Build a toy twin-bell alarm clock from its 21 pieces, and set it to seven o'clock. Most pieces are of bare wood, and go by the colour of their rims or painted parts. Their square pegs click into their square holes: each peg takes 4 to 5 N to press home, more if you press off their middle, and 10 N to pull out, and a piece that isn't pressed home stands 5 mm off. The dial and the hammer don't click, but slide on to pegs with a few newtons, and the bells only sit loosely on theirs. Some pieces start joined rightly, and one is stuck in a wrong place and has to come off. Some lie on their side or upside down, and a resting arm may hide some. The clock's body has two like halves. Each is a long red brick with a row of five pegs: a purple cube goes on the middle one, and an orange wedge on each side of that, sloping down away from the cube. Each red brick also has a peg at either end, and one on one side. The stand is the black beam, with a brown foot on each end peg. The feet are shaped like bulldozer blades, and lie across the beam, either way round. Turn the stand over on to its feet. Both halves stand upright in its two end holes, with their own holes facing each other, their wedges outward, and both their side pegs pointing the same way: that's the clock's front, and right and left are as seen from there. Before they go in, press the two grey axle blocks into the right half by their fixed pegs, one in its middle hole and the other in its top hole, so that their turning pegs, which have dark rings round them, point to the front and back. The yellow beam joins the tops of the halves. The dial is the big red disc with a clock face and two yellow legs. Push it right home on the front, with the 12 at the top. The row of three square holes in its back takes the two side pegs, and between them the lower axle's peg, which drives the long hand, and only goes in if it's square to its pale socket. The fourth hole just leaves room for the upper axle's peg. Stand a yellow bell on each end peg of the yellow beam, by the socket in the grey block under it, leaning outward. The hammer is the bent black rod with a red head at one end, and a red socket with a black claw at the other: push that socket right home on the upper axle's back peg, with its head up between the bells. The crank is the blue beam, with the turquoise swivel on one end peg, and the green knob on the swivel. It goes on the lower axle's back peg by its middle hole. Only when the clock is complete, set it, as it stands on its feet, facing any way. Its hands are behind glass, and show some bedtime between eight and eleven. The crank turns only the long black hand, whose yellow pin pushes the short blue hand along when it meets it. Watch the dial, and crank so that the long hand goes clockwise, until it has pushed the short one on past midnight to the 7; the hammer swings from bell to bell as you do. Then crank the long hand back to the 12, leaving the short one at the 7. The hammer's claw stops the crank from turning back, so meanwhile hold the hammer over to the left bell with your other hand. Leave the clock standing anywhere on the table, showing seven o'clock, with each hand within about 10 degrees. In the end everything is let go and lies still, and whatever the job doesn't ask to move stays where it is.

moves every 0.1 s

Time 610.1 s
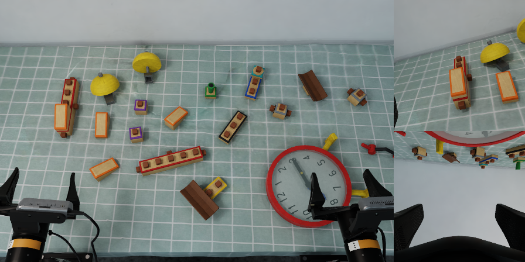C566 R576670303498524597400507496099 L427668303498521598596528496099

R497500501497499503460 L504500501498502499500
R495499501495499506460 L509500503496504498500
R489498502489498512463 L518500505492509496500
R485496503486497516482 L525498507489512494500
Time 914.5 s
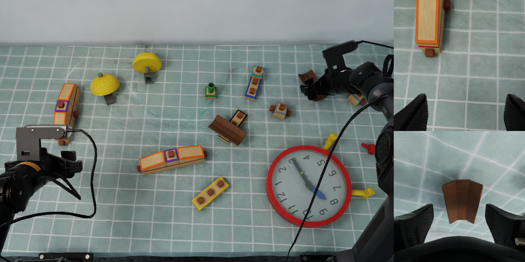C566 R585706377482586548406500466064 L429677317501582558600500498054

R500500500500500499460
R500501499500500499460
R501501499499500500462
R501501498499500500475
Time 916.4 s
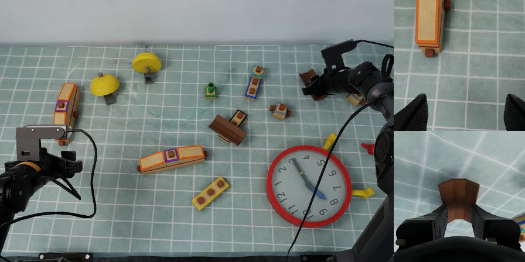C566 R584706377483586548406501465037 L429677317501582558600500498054

R500501499499500500540
R500501498499500500527
R499501499499500500511
hold
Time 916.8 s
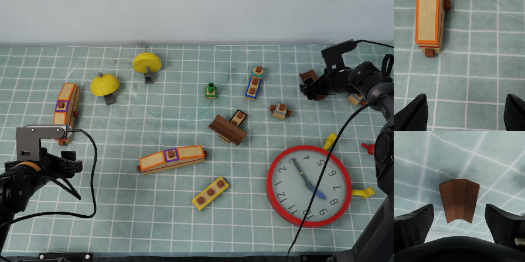C566 R584706377483586548406501465071 L429677317501582558600500498054

hold
hold
hold
R501494496
R503488493
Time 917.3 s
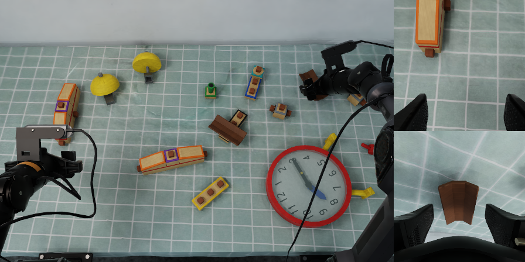C566 R584706376483587547406500465071 L429677317501582558600500498054

R504483491
R506480489
R507482490
R507484490
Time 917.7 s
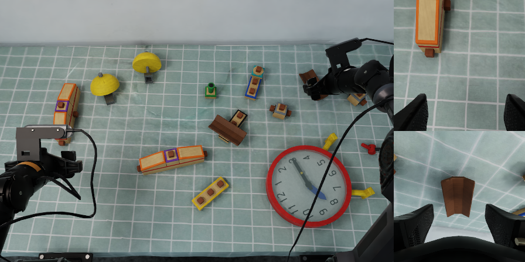C566 R585701374482586547407501464071 L429677317501582558600500498054

R506488492
R505490494
R503494496
R503496497
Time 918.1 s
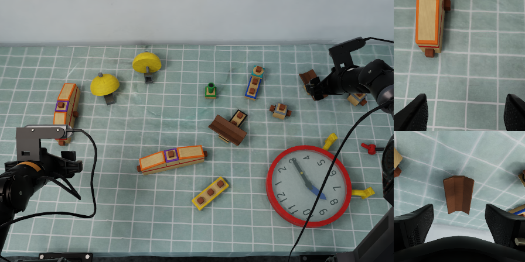C566 R586698373482587547407500464071 L429677317501582558600500498054

R503496497
R503497498
R503497498
R503497498
R503497498
R503497498
R502497498
R502497499
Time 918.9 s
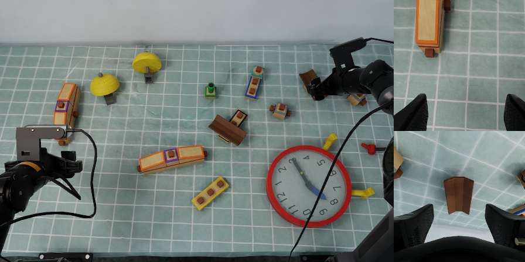C566 R586698372483587547407500464071 L429677317501582558600500498054

R501498500
R501498500
R501498500
hold
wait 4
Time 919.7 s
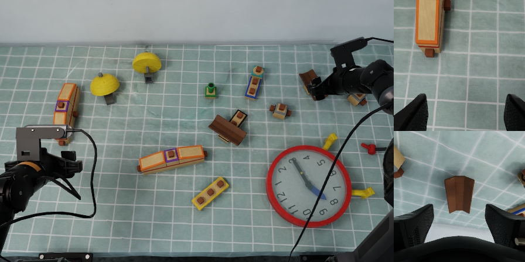C566 R586698372483586547406501465071 L429677317501582558600500498054

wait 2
R500503499
R500506498499500500500
R500509498498500500500
R501510499498499500500
R501509499
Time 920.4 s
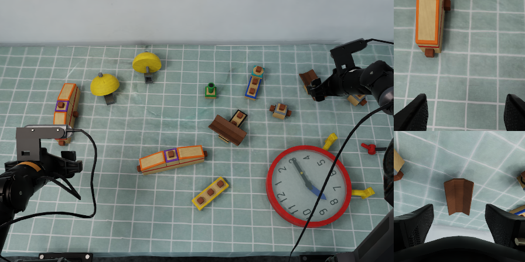C566 R586699372483587546406500465071 L429677317501582558600500498054

R500511501
R498512503
R498512504
R497512506
